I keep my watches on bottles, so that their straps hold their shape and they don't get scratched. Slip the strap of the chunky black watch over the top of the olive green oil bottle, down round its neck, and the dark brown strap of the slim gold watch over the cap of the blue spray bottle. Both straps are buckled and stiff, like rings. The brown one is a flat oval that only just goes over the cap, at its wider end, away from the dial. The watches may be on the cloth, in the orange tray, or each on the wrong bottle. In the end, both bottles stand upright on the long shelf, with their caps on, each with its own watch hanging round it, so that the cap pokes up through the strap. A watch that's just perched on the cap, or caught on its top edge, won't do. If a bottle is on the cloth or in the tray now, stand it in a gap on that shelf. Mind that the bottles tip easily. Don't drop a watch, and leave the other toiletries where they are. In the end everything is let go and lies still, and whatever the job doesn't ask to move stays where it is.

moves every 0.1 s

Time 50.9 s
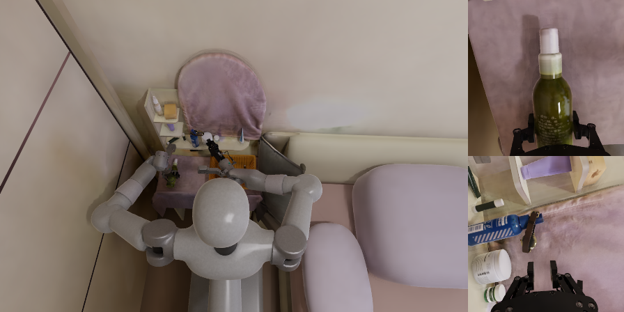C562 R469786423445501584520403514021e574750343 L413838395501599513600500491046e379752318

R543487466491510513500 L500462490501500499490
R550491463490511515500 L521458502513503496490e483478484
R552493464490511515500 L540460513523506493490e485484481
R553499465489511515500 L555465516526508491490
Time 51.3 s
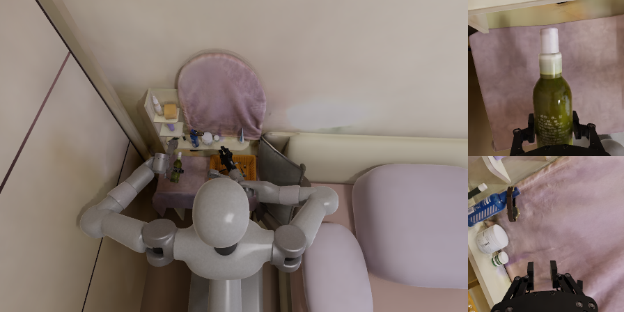C562 R489782409458503591543412522021e590754332 L424822398509594534599496485046e373747313

R554502467488512516500e538514455 L554469518527507491490
R555508469488512516500e535513453 L556472520527508491490
R557513470488513516500 L556472521527508491490
R552516475489512514500 L557474524527508490490
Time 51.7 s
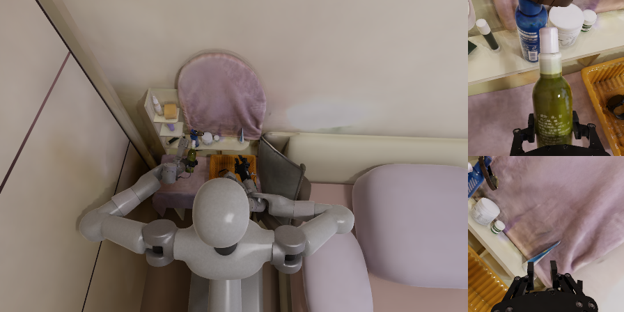C562 R510784398473510596565429525021e603757316 L446808409525570567596492472046e374750311

R545516480491510513500 L557478524526508490490
R532513487494507509500 L556482527526508490490e521536509
R521509492496504505500 L556484530526507490490e528541512
R509503496498502502500 L554490532526506489490
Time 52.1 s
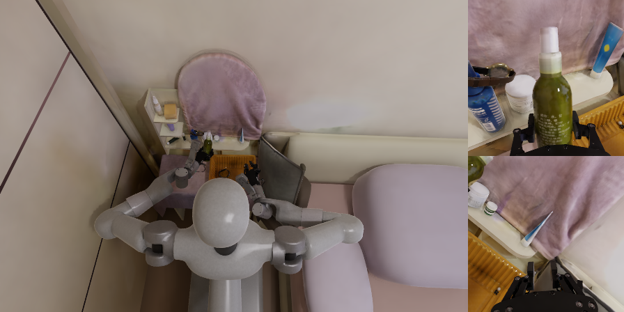C562 R521789393480515597575438525021e608755308 L469799422541533585591493459046e383763315

R503501498e501503493 L554492533526507489490
Re500505495 L549499531523506491490
L545502530521505492490
L535504524517504494490
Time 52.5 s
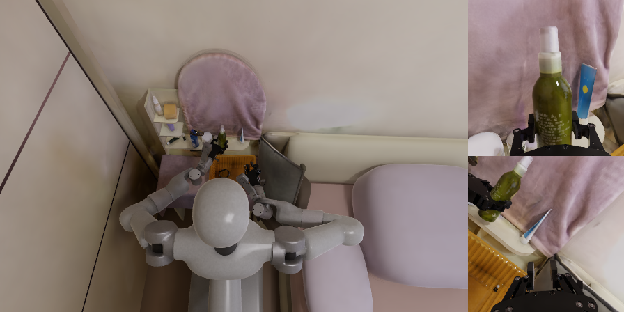C562 R522789393481515597575438524021e608756306 L488797434550498586586497450046e400775324

L527504520514503495490e544519512
L516503513509502497490e531513507
L509503508504501498490
L503502504
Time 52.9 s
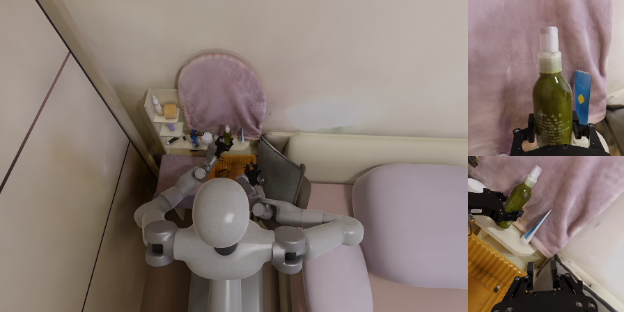C562 R522789393481515597575439525021e608756306 L494798439553487584585500447046e412779327

L502499502
L500498500
L500498500
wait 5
L498490494501504500490
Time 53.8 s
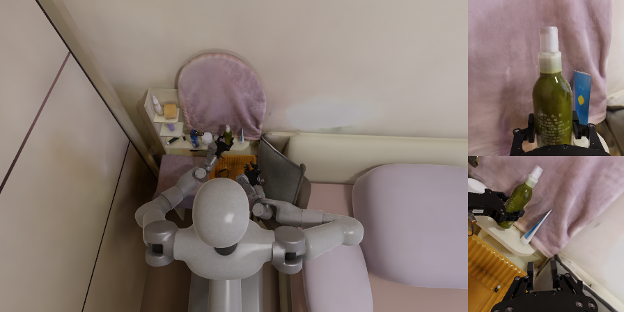C562 R522789393481515597575439525021e608756306 L495797438554486583584500446046e411779327

L496481488501507499490
L490485492501511499490
L490494497501514500490
L489507507501511501490
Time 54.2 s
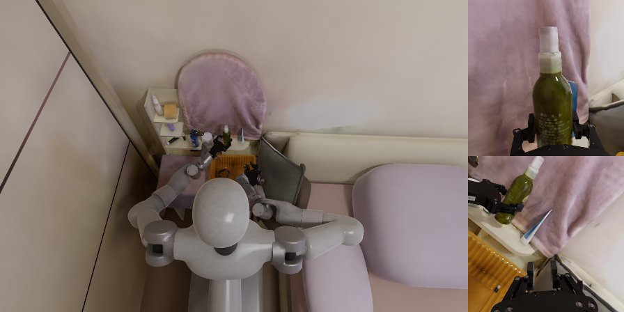C562 R522789393481515597575439525021e608756306 L493793435567484573573500432046e406776327

L492514512501508500490
L496513510500504500490
L497508507
L499503504
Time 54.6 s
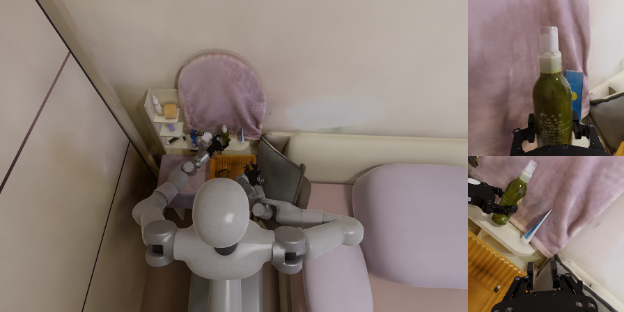C562 R522789393481515597575439525021e608756306 L491798438571484569569501428046e410776330

L500501502
hold
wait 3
L499504501
L499507501
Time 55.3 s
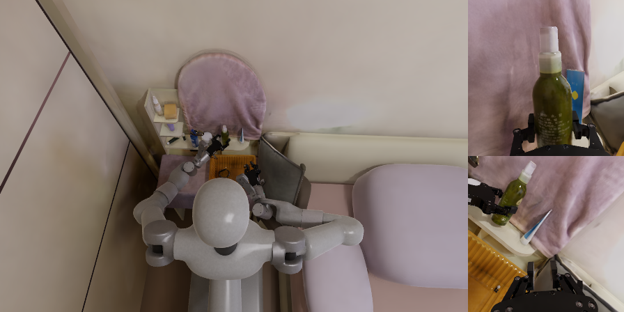C562 R522789393481515597575439525021e608756306 L491799439571484569570501428046e411776330

L499509501
L500509500
L500510500
L500510500
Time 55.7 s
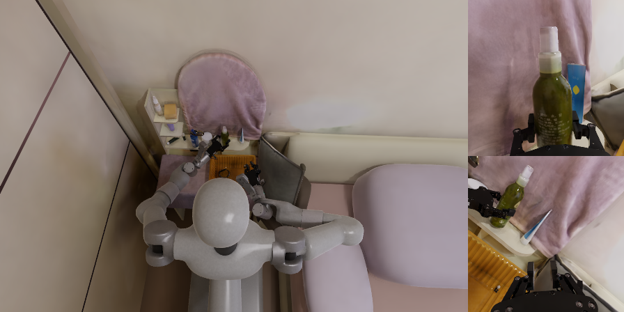C562 R522789393481515597575439525021e608756306 L491801439571484569570501428046e413777331

L500509500
L500506500
L500503499
L499502499
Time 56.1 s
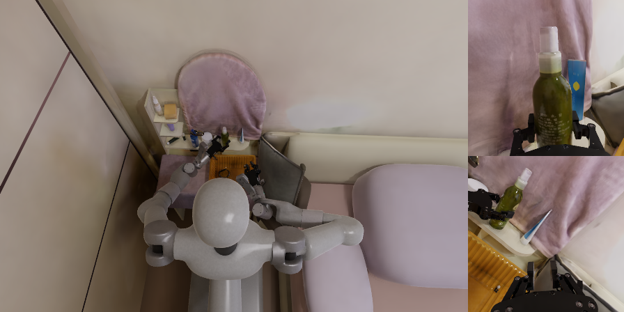C562 R522789393481515597575439525021e608756306 L491803439571484569570501428046e415777331

L500502499
L499502499
L499503499
L500502499
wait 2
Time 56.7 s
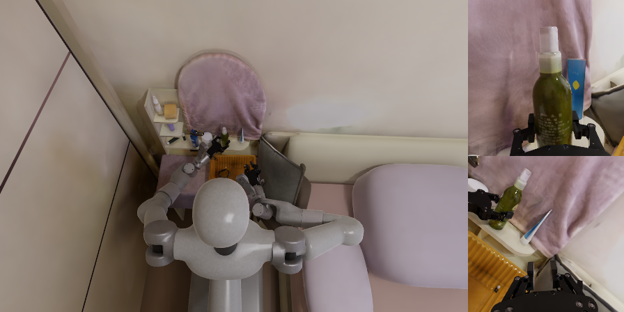C562 R522789393481515597575439525021e608756306 L491803439571484569570501428046e415778331

L500500500500501500514
L500500500500501500514
L500500501500500500513
hold
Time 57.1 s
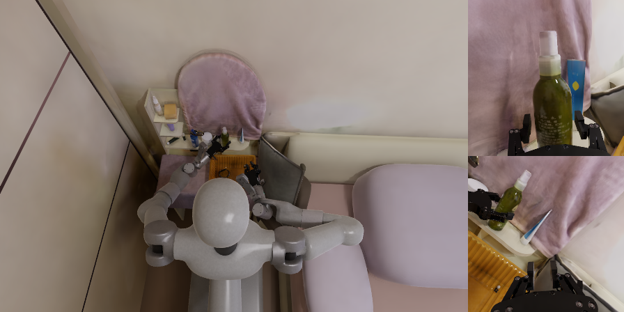C562 R522789393481515597575439525021e608756306 L491803439571484568569500428059e415778331

hold
hold
hold
L494495493
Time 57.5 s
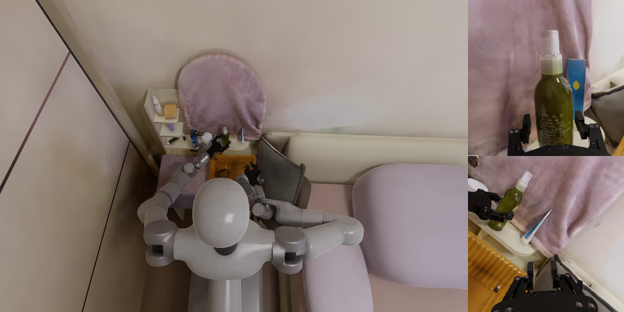C562 R522789393481515597575439525021e608756306 L490802439571484568569500428060e413777330

L488491487
L479484480
L476478475
L479480479
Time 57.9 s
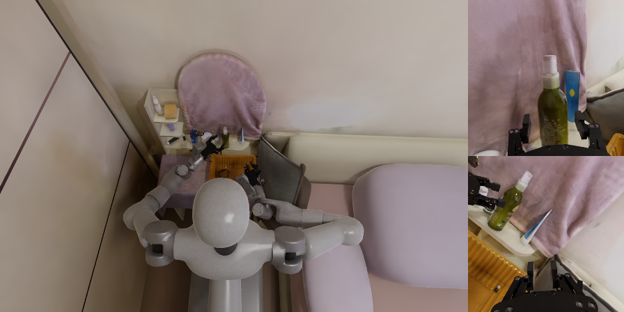C562 R522789393481515597575439525021e608756306 L484796433571484568569500428060e402775325

L485486485
L494494493
L497499498
hold
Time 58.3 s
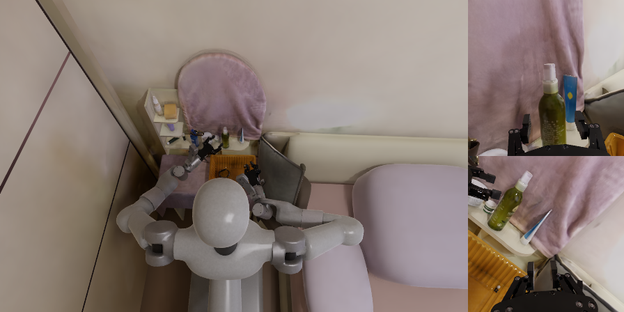C562 R522789393481515597575439525021e608756306 L480792429571484568569501428060e396773322

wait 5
L501501496501504504500
L502502492503508509500
L502501489507513515500
L503502486508517520500
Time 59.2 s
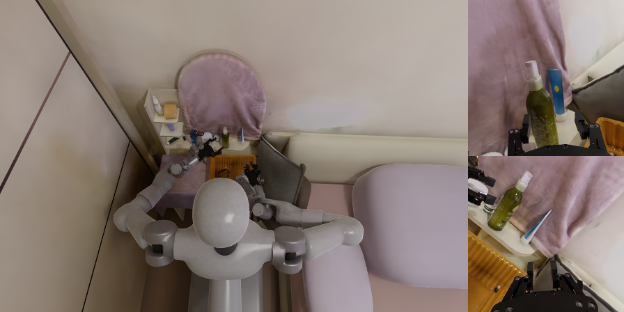C562 R522789393481515597575439525021e608756306 L482794425580490559560511421060e394770323

L501504487509519521500
L502504487509519521500
L502506488509518521505
L502505488509519521505
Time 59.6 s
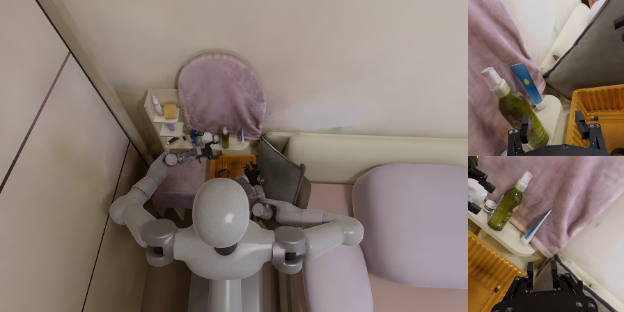C562 R522789393481515597575439525021e608756306 L483797419593511535529535411061e392762328

L502506489509519521500
L503506489510519521500
L504508489509519521500
L504509490509519521500e514488518
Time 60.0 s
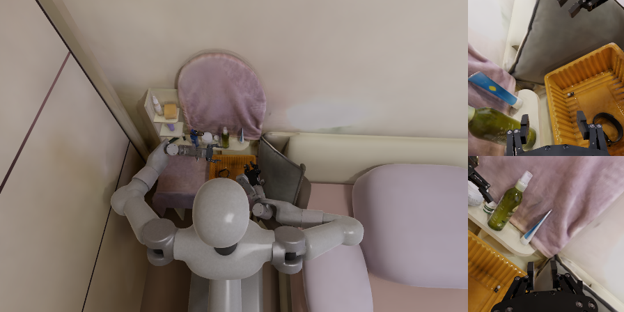C562 R522789393481515597575439525021e608756306 L484802412591541509486550414064e395755337

L504509491509519521500e517489518
L504509492509519520500
L504510492509519520505
L504513492509520521505
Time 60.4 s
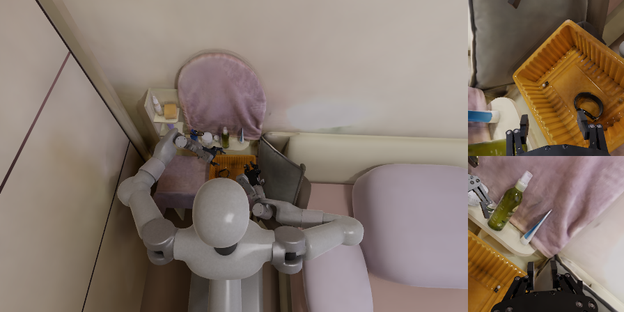C562 R522789393481515597575439525021e608756306 L485807408575566492449549430067e402750344

L503514492509520521505
L504514493509519521500
L503516494509519521500
L504517494509520521500e529477517
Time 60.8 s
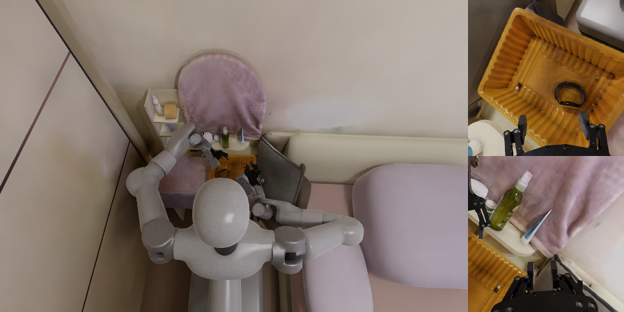C562 R522789393481515597575439525021e608756306 L486815404548586484419537454070e413744350

L503518494508520521500e532476516
L500518496509520522500
L501518497508518520500
L502516497507516517500
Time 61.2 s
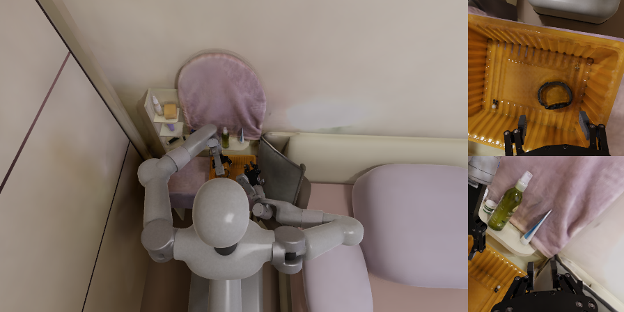C562 R522789393481515597575439525021e608756306 L487822402518597486403515481070e425738355

L501511498505511512500e523486505
L501506499503507508500e517484504
L496501504503503505500
L498500502
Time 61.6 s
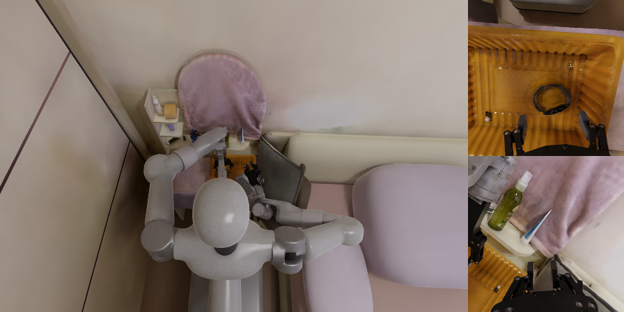C562 R522789393481515597575439525021e608756306 L488825401507599489401506489070e431735357

L498500502
L499499502
L499499502
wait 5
L499508499503499499500
